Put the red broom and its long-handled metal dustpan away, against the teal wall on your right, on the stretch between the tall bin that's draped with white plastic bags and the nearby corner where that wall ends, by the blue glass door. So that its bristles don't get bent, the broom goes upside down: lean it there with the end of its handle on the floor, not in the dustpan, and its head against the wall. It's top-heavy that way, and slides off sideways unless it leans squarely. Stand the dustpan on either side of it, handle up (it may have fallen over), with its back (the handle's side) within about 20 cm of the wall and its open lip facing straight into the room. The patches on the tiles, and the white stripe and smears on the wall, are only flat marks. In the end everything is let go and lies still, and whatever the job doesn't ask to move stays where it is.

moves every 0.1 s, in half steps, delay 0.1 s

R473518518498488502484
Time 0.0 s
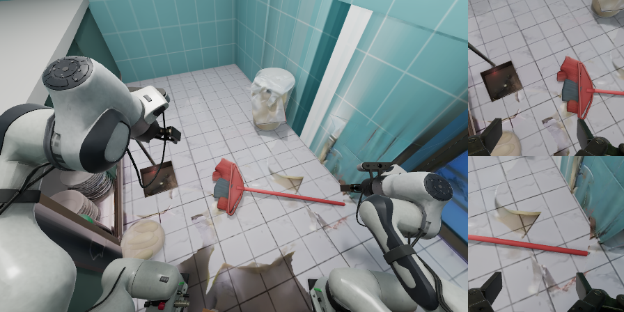C550 R628680354502588548600498499088e607633204 L441611360503589546600500494088e417617231

R447534533493474505484
R411558557488458508485
R385572577487448514500
R367586588485442518500
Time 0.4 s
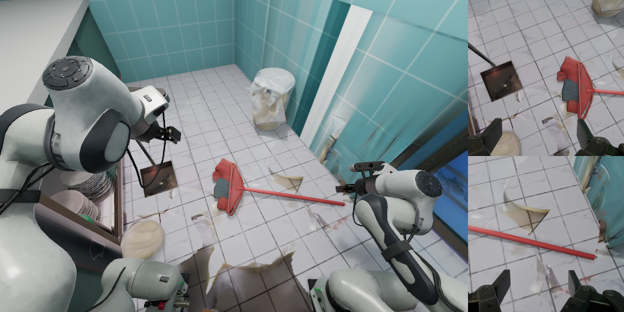C550 R619687358494589545599499515072e613628210 L441611360503589546600500494088e417617231

R362590594483440517500
R361590595485438516500
R363588598485440514500
R365590596489440514500
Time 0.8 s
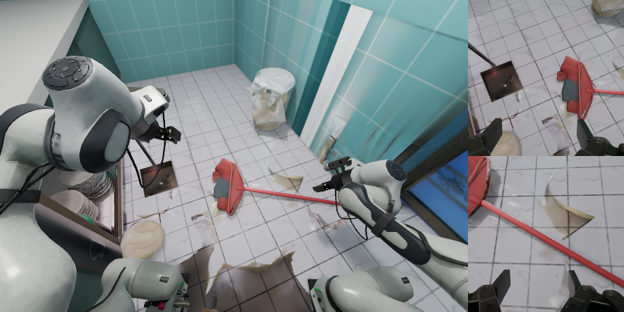C550 R600699367477591535590507542072e624617227 L441611360503589546600500494088e417617231

R367592597489442514500
R368596595494444513500
R370598595498446512500
R370602593502448513500
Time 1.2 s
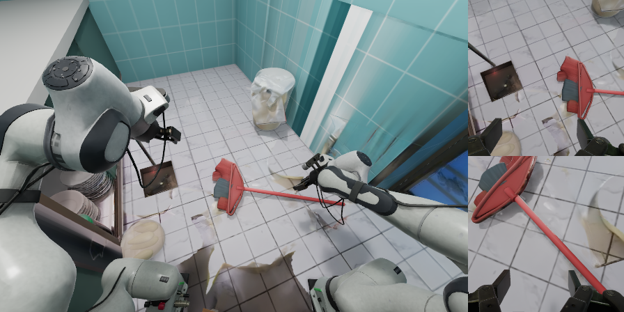C550 R577715379458589519569517570072e623608259 L441611360503589546600500494088e417617231

R372606591504448513500
R375612590508450514500
R373616585509450516500
R378616580511452520500
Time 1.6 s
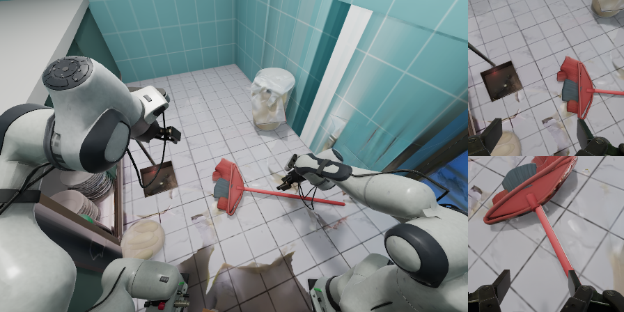C550 R558731388447584509546519587072e607610285 L441611360503589546600500494088e417617231

R379614576510454522500
R391604566510460522500
R402594560510466524500
R420576551510474524500
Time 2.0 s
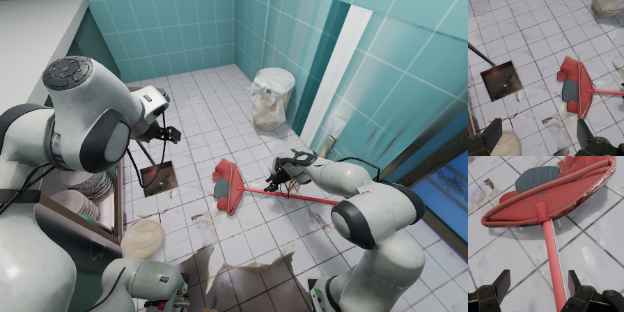C550 R542749395439579500523517596072e591620303 L441611360503589546600500494088e417617231

R432560543508480522500
R453532534507488517500
R469510527504494513500
R480492521502498511500
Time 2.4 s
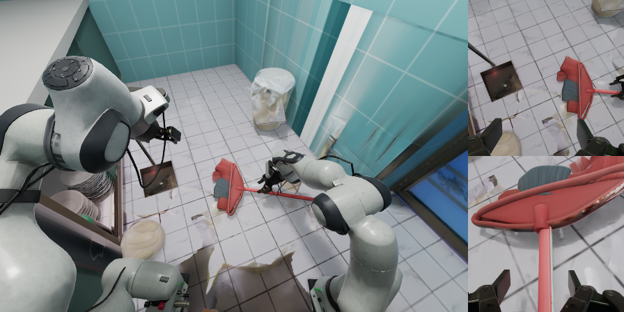C550 R536758398435576497513515598072e585628313 L441611360503589546600500494088e417617231

R485484516503502509500
R488484512501502508500
R490486510501502508500
R493490507501502506500
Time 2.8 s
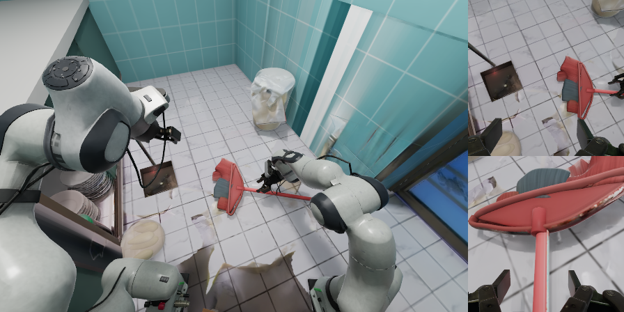C550 R534757400433574497512515598072e585629314 L441611360503589546600500494088e417617231

R495494505
hold
hold
hold
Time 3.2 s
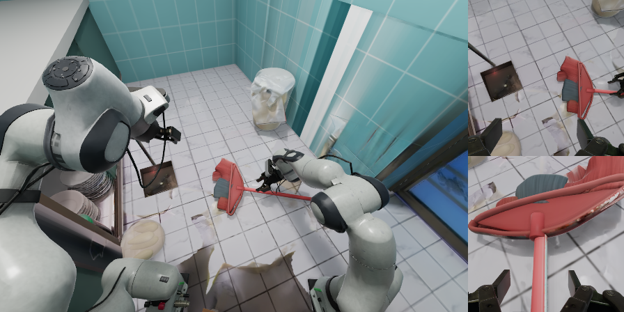C550 R534756401432573498513515598072e585629314 L441611360503589546600500494088e417617231

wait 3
R476524498
R452550498
R430578496
R419600500
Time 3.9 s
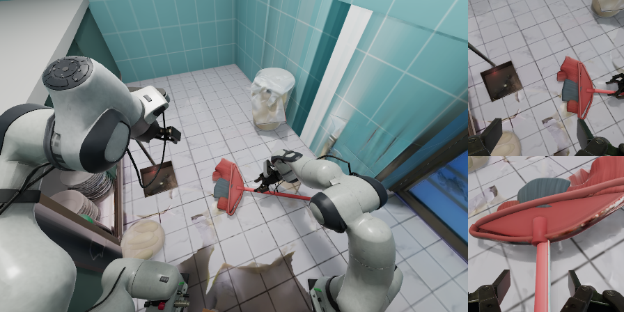C550 R529758400430571497512516598072e584630315 L441611360503589546600500494088e417617231

R426600505501500494500
R437592509501500494500
R459566513501500494500
R477544514503502494500
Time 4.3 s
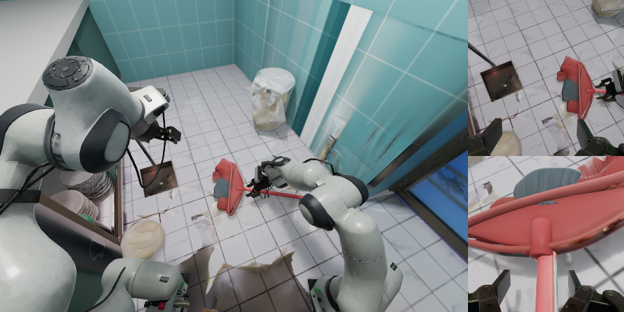C550 R518770398430571496511517598072e579638319 L441611360503589546600500494088e417617231

R491524515503502494460
R498512514505502495460
R500508510505502495460
R501508508503502494460
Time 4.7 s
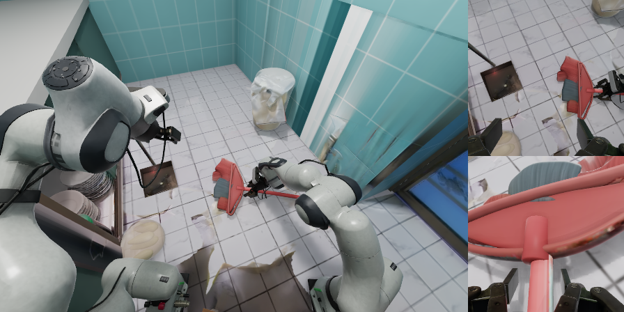C550 R516773399430571496511517598046e577641321 L441611360503589546600500494088e417617231

R501510504503502494462
R501510504503502494469
R502510502503500494477
R502510502503500494477
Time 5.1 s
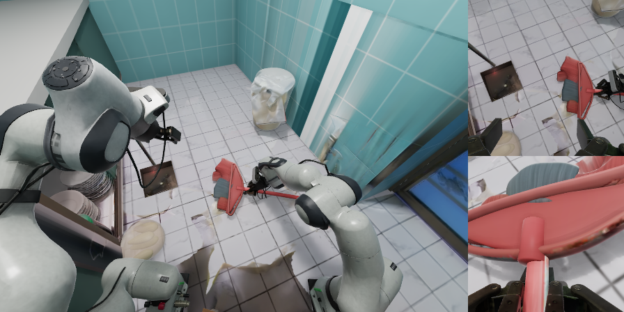C550 R516773399430571496512516598023e577641321 L441611360503589546600500494088e417617231

R502510502503500494477
R502510502
R502510502
R502510502
R502510502
R506478501
R508448501
R518402515499508496490
R530360526496514497490
R546324539492524501490
R561306547487530502490
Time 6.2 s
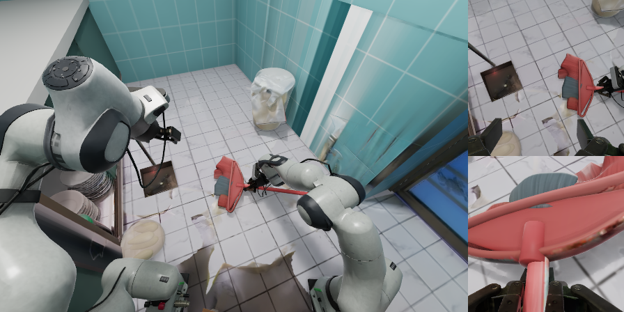C550 R517762406431573502519515597023e579636317 L441611360503589546600500494088e417617231

R571300549487536502490
R575306548486538502490
R577312546487538502490
R577320546490538500490
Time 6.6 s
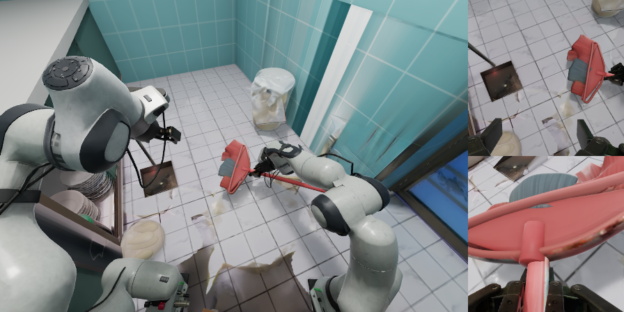C550 R525739416432573511535519592023e586627311 L441611360503589546600500494088e417617231

R577322548492540497490
R577324550495542493490
R574322554499544492490
R572318555504544490490
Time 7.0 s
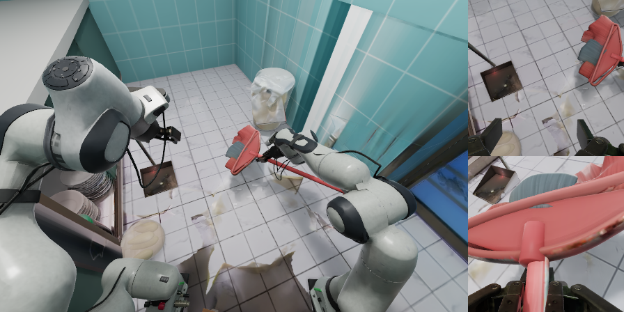C550 R536715426437574523555521581023e592619304 L441611360503589546600500494088e417617231

R571318557506546487490
R573318558509548483490
R575320560516552480490
R577320560520554479490
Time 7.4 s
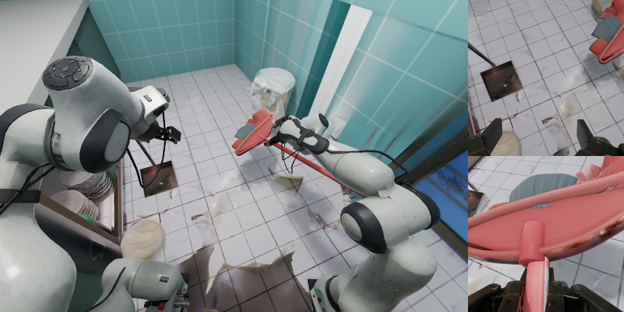C550 R547691436451578540574513566023e597614296 L441611360503589546600500494088e417617231

R581322561524556478490
R585324560528560477490
R588332554535562476490
R589340550539562474490
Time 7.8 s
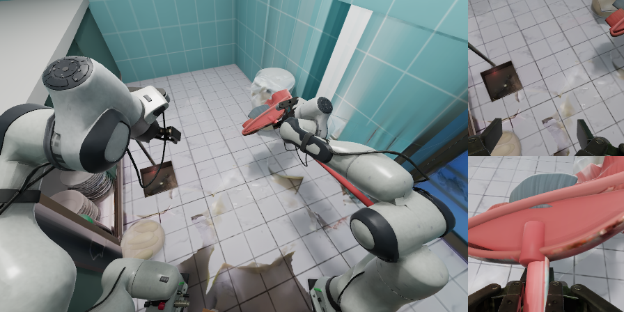C550 R560664447481576562592492538023e600612291 L441611360503589546600500494088e417617231

R588358540543560475490
R590370532547558476490
R591382524551556476490
R594390519553556477490
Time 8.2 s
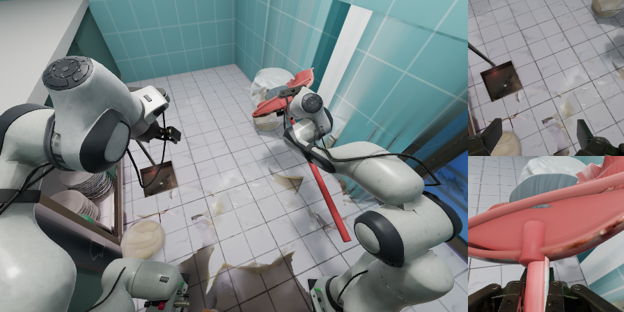C550 R571648453512561578596474505023e601611289 L441611360503589546600500494088e417617231

R599400513555554477490
R606402508557554476490
R612404508559552474490
R614404508563552475490
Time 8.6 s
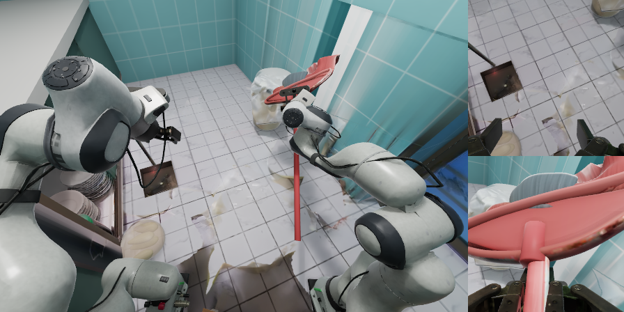C550 R583639454540536584590466472023e600611289 L441611360503589546600500494088e417617231

R618408511566550473490
R620414513568548471490
R619420515566546469490
R615420514566544469490
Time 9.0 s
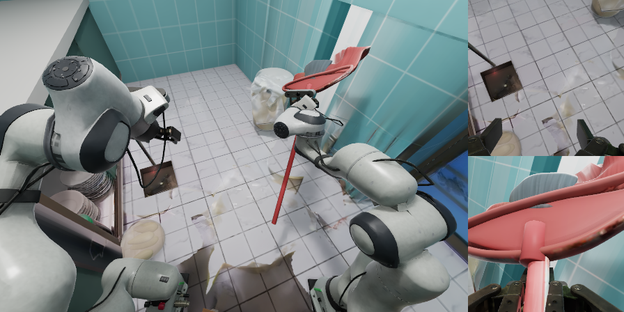C550 R599631455562507578576469442023e596612291 L441611360503589546600500494088e417617231

R607420515564538471490
R597416517562534470490
R584418517554528471490
R576420515548524472490
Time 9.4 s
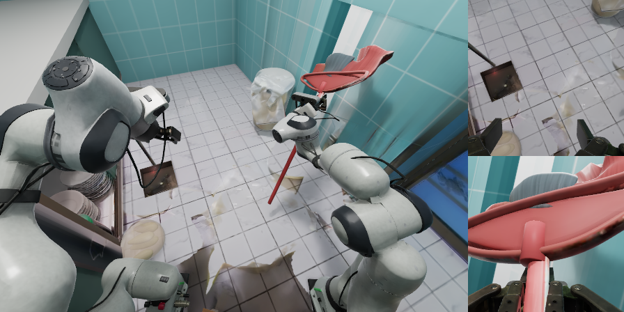C550 R614628456575484564561480423023e589617297 L441611360503589546600500494088e417617231

R551426513536516478490
R529432509525508482490
R513434504519504485490
R510436500517502487490
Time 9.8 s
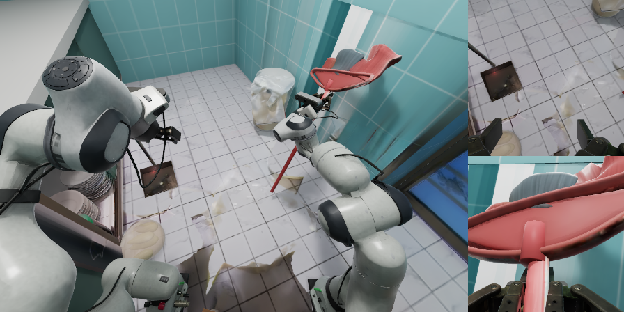C550 R619627458578475557555485418023e585620302 L441611360503589546600500494088e417617231

R513438498515502486490
R513442498515502486490
R513454498510502488490
R508472501507502493490
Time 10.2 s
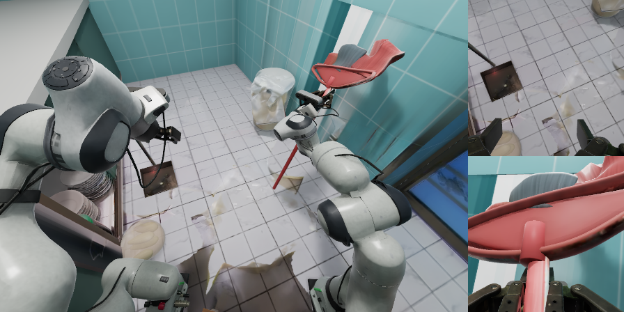C550 R620621457577469556554487417023e585621302 L441611360503589546600500494088e417617231

R504488503
hold
R496502501
hold
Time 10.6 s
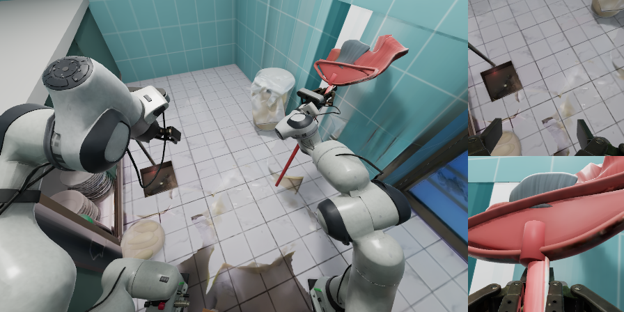C550 R620619458577467555554487417023e585621303 L441611360503589546600500494088e417617231

hold
hold
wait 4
R493476493509508495490
R486454487518516489490
